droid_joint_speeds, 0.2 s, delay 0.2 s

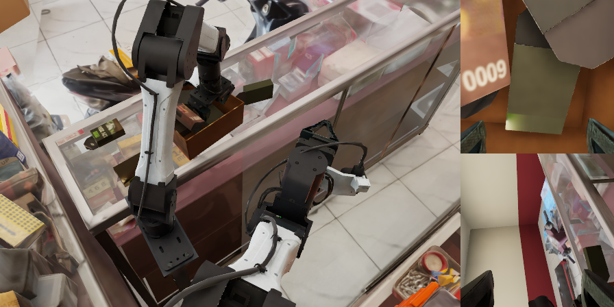R joints 33 74 27 36 0 90, 333 64 392, 83 53 -19, -16 -10 -98, 63. L joints 43 124 78 -42 1 -65, 284 415 163, 3 1 -100, 95 32 3, 75. Camera -33 -198 957, 29 48 -83, 85 -52 0

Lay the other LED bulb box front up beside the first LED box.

[0.00, 0.00, 0.00, 0.00, 0.00, 0.00, 0.35, -0.01, -0.01, -0.03, 0.04, -0.01, -0.01, 0.24]
